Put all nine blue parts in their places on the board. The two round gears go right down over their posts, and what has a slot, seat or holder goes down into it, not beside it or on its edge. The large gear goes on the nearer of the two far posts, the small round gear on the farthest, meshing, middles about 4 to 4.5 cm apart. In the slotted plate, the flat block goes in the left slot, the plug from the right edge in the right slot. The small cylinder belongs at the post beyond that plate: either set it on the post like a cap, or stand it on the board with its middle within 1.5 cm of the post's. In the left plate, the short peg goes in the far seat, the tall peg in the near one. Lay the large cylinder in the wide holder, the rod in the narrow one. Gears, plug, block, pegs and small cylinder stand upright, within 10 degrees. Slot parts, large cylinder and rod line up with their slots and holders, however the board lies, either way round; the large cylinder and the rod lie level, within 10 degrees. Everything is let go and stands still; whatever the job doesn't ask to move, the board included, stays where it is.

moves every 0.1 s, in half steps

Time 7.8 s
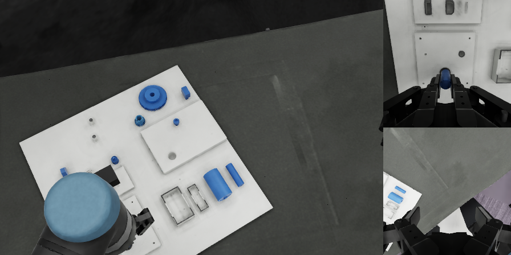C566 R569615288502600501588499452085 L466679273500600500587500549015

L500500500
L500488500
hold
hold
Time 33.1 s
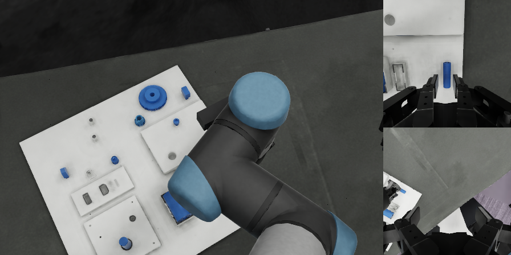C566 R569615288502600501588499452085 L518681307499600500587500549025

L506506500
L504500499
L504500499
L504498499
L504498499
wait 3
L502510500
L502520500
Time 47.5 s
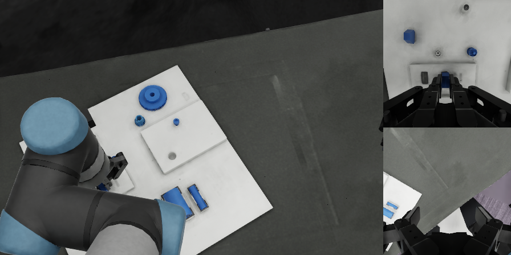C566 R569615288502600501588499452085 L453684300500600500587500549011

L500500498500498500509
L500492500500498500509
L500482500
L500470500
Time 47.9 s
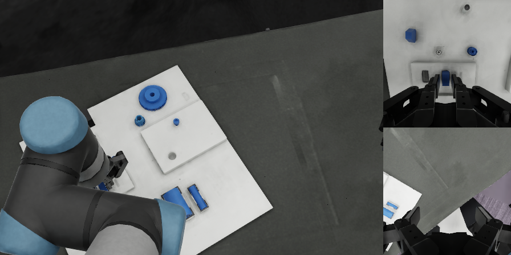C566 R569615288502600501588499452085 L453682300500600500587500549020

L500466502
L478464513500504500500
L457464522500506500500
L429474534500508500500
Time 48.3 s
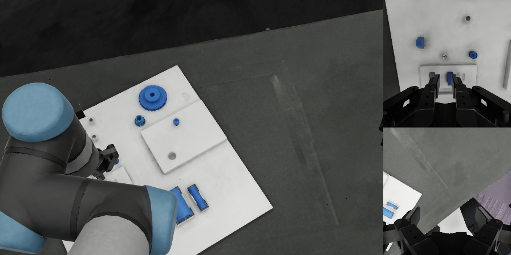C566 R569615288502600501588499452085 L449677302500600499588501547020

L418488537502508500500
L419502535500508500500
L430506530500508500500
L456510520500508500500
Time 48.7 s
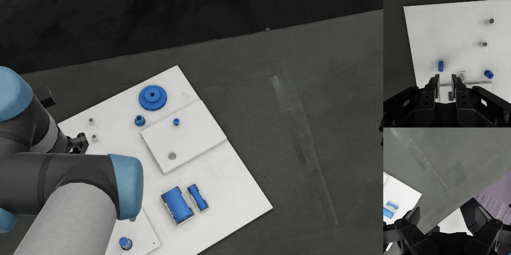C566 R569615288502600501588499452085 L435677308499600499590501543020

L472514513500508498500
L490510506
L495504505
hold
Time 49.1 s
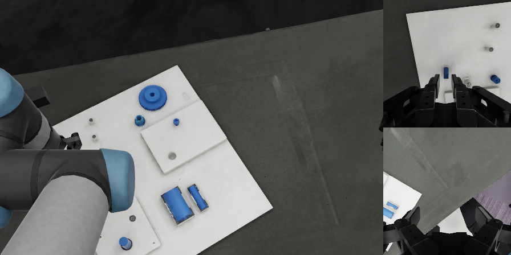C566 R569615288502600501588499452085 L433679309500600499592500540020

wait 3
L502510500
L502522500
L502530500
L500530498
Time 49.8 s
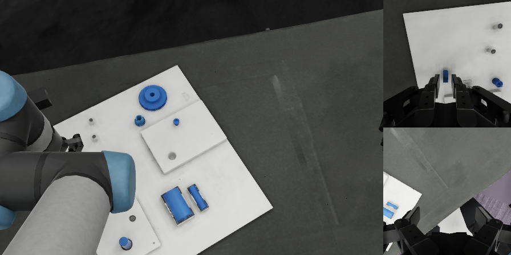C566 R569615288502600501588499452085 L433682309500600500592500540020

L500522498
L500514498
L502506499
hold
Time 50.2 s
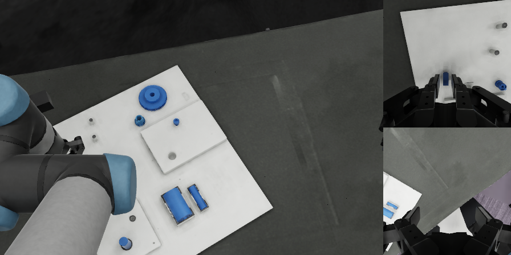C566 R569615288502600501588499452085 L433684309500600500592500540020

L502500499
hold
L500500498500500500480
L500500498500500500480
L500500498500500500480
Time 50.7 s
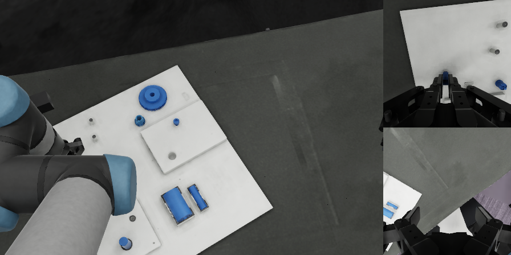C566 R569615288502600501588499452085 L433684309500600500592500540009

L500498500500500500492
L500498500500500500491
L500498500500500500491
L500490500
L500482500
L511466490500498500491
L521456481502494500491
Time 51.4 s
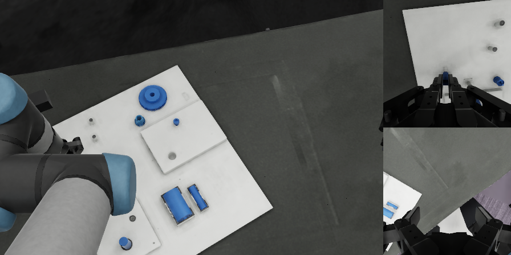C566 R569615288502600501588499452085 L434681308500600499591500541009

L541462459502492500491
L551480445500492500491
L551498445500492500491
L542504455500490500491
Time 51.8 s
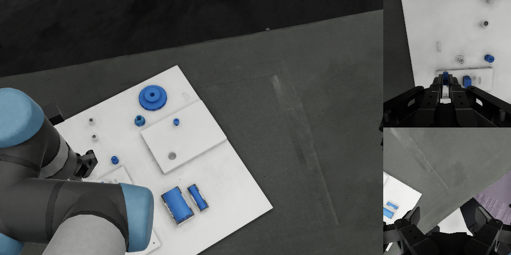C566 R569615288502600501588499452085 L442678299500600499589500546009

L528512472500490500491
L517514482500492500491
L508510494
L503506497
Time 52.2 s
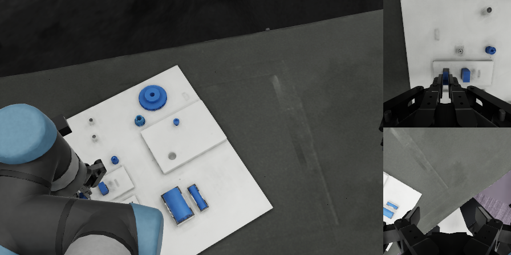C566 R569615288502600501588499452085 L445680295500600499587500549009

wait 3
L500504500
L500508500
L500510500
L500510500
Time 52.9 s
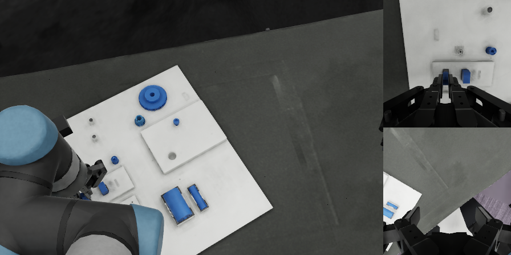C566 R569615288502600501588499452085 L445681296500600500587500549009

L500510500
L500508500
L500506500
hold
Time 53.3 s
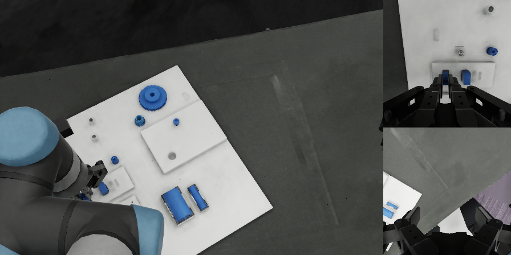C566 R569615288502600501588499452085 L445682296500600500587500549009

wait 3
L500504500
L500506500
L500508500
L500506498
L500508500
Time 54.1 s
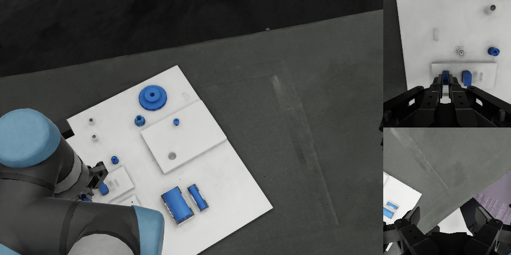C566 R569615288502600501588499452085 L445683296500600500587500549009

L500510500
L500508500
hold
hold
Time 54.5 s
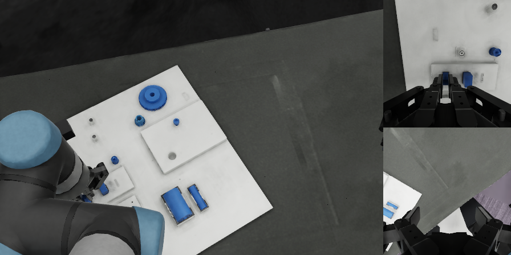C566 R569615288502600501588499452085 L445684296500600500587500549009

hold
L500500500500500500514
L500500500500500500508
L500490500500500500508
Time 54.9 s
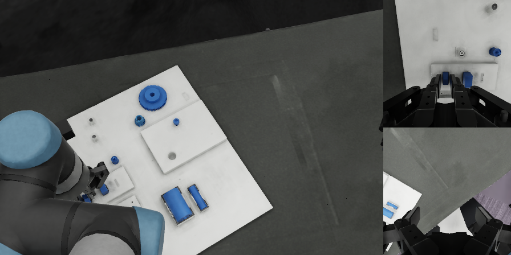C566 R569615288502600501588499452085 L445684296500600500587500549018

L500478500
L500466500
L500460502
L514466526500500500507
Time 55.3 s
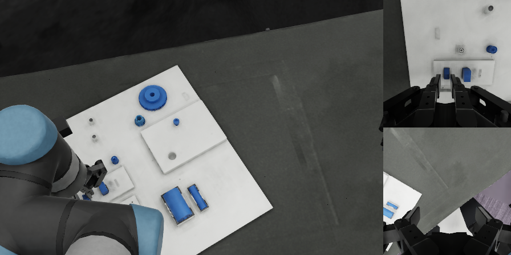C566 R569615288502600501588499452085 L445679295500600499587500549017

L528474551502500500507
L546486578502500500507
L551494583
L546502580
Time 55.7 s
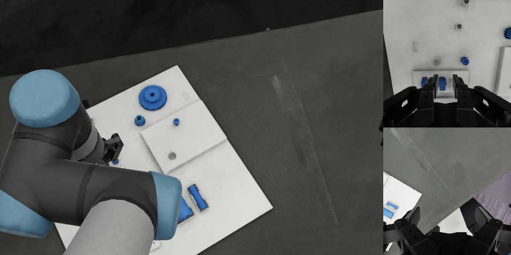C566 R569615288502600501588499452085 L453677308500600499587500549024

L539506566
L524512543
L515514529
L505510514
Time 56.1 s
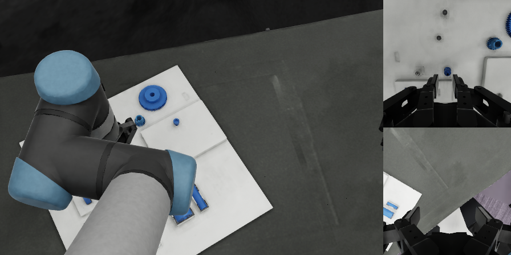C566 R569615288502600501588499452085 L457680315500600499587500549024

L504504509
L501498504
L501498504
L499498504
L499498504
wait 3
L500514502
L500528502
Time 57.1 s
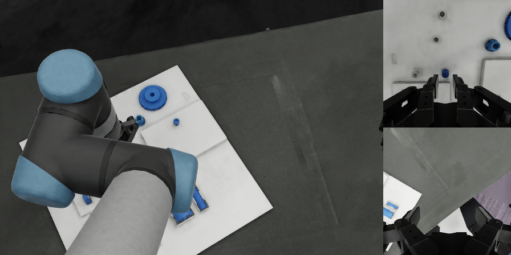C566 R569615288502600501588499452085 L458681316500600500587500549024

L498536501
L498534500
L499524498
L499516496
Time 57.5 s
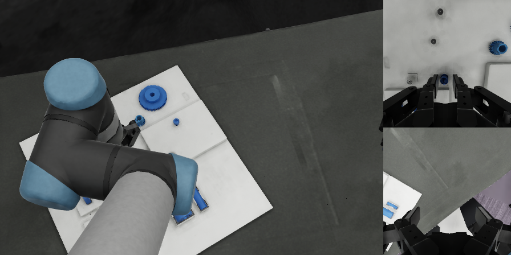C566 R569615288502600501588499452085 L458686316500600500587500549024

L497506495
L497504495
L497502497
L497502497
L499502498500500500476
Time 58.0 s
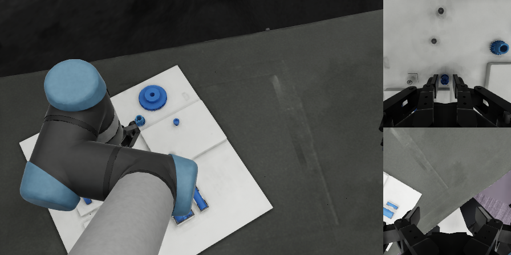C566 R569615288502600501588499452085 L458686316500600500587500549024

L499500498500500500476
L499500498500500500476
L499500498500500500489
L500500500500500500488
L500500500500500500488
L500490500
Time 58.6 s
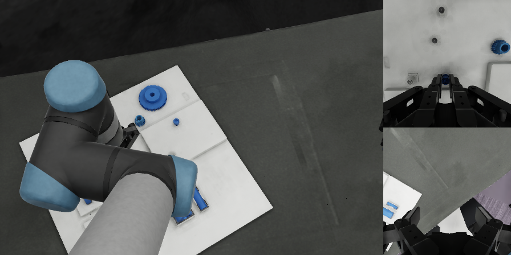C566 R569615288502600501588499452085 L458686316500600500587500549012

L500482500
L484462492
L467448483
L447458472
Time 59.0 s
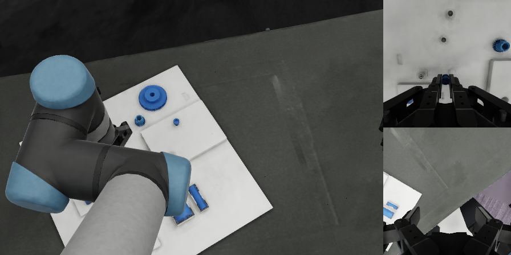C566 R569615288502600501588499452085 L454680313500600500587500549012

L439480466
L450502471
L466508481
L485506492
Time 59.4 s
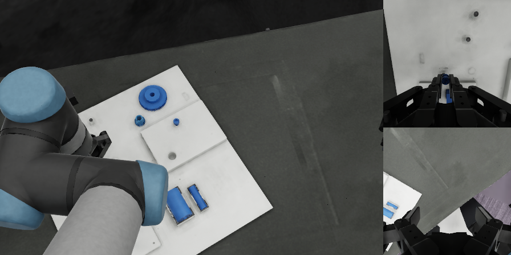C566 R569615288502600501588499452085 L446680309500600500587500549012

L493502496
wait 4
L500502500
L500506500
L500508500
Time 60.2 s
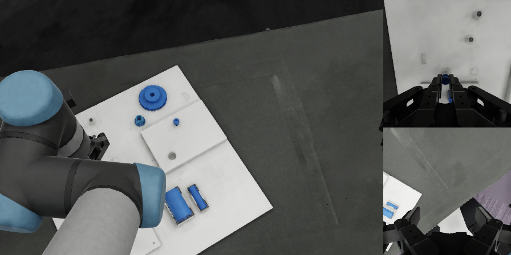C566 R569615288502600501588499452085 L445681308500600500587500549012

L500510500
L500510500
L500510500
L500510498
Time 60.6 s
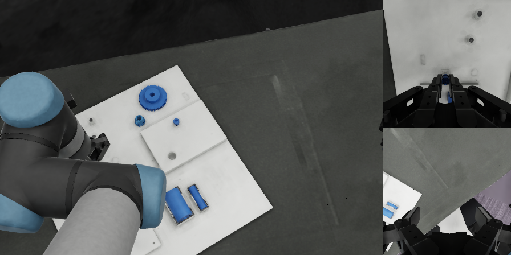C566 R569615288502600501588499452085 L445682309500600500587500549012

L500512498
L500510498
L500508500
L500504498
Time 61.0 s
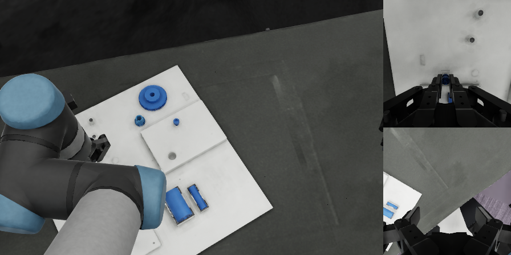C566 R569615288502600501588499452085 L445683308500600500587500549012

L500504498
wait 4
L500502498500500500514
L500502498500500500511
L500496498500500500511
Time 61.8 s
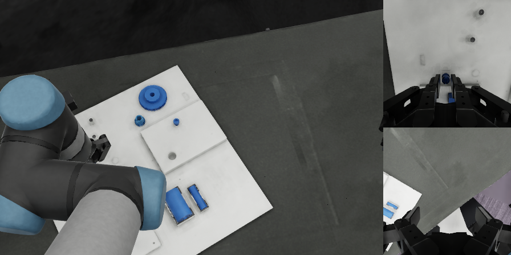C566 R569615288502600501588499452085 L445683308500600500587500549021

L500486500
L500476502
L501470504
L518464525502500500504
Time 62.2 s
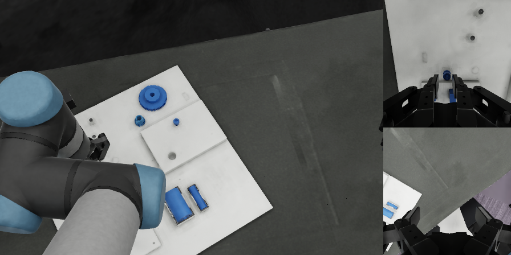C566 R569615288502600501588499452085 L446680308500600499587500549023

L535458548
L562466582
L576478598
L584494606
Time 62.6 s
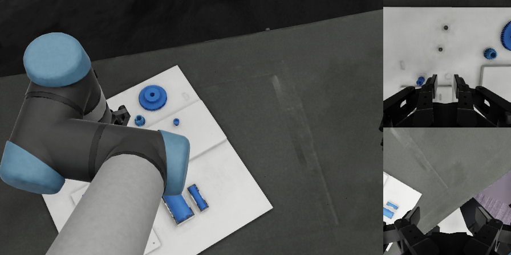C566 R569615288502600501588499452085 L456676321500600500587500549027

L581498603
L566510587
L556516572
L534522544
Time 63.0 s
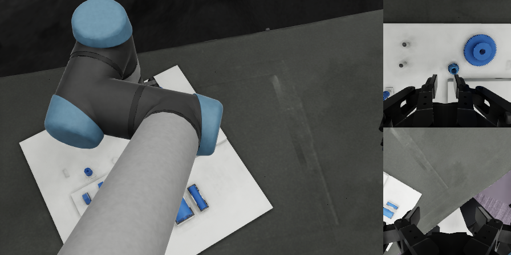C566 R569615288502600501588499452085 L468678335500600500587500549027

L520522528
L505512512
L504502509
L502496507
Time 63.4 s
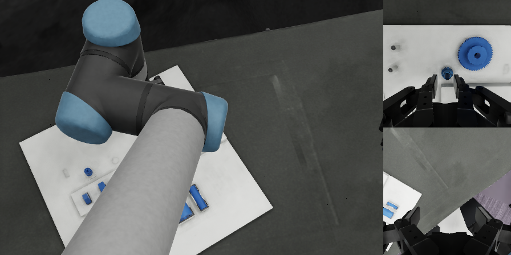C566 R569615288502600501588499452085 L469681337500600500587500549027

L502494507
L501496504
hold
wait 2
L500508500
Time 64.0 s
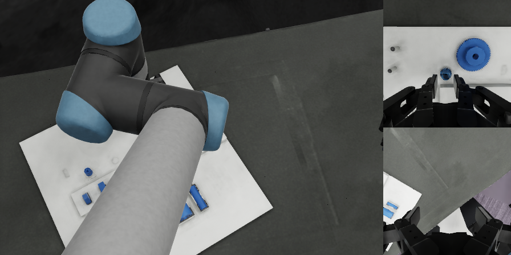C566 R569615288502600501588499452085 L470680338500600500587500549027

L500520500
L500526500
L500528500
L500520498
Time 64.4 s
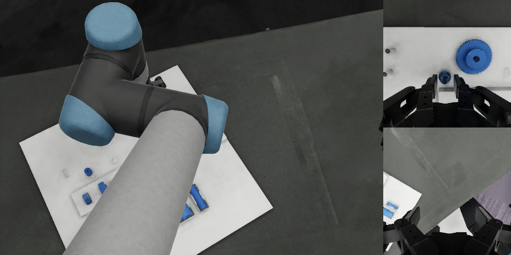C566 R569615288502600501588499452085 L470684338500600501587500549027

L499516496
L499508496
L499508496
L499506496
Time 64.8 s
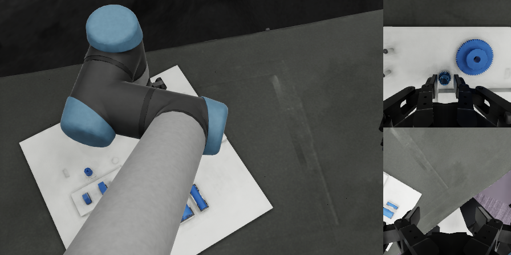C566 R569615288502600501588499452085 L470685338500600501587500549027

L499506496
L499504498498500500473
L499502498498500500473
L500500500498500500473
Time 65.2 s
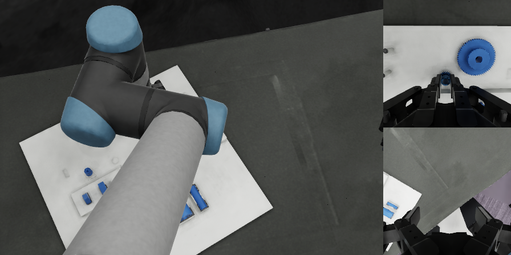C566 R569615288502600501588499452085 L470685338500600500587500549014

L500500498500500500486
L500500500500500500486
L500500498500500500486
hold
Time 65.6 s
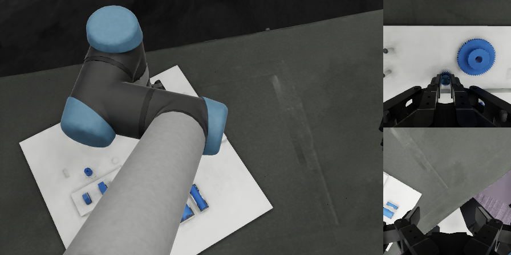C566 R569615288502600501588499452085 L470685338500600500587500549014

hold
hold
L500490500
L500482500
L484458500
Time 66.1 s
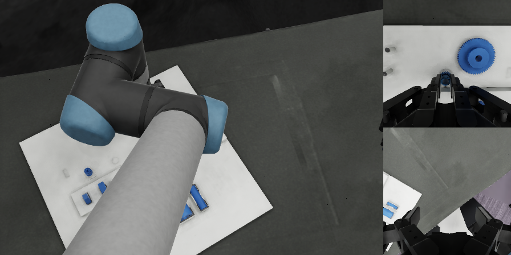C566 R569615288502600501588499452085 L469684338500600499587501549014

L465438499
L423442501
L394462502
L388488502
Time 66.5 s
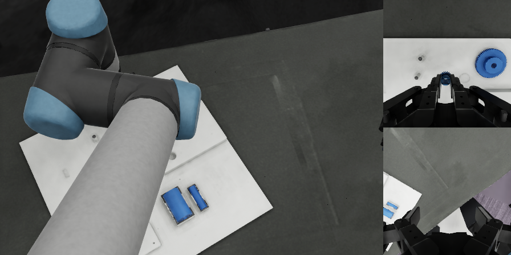C566 R569615288502600501588499452085 L455677337500600499587501549014

L405496500
L440506501
L460512502
L484510504
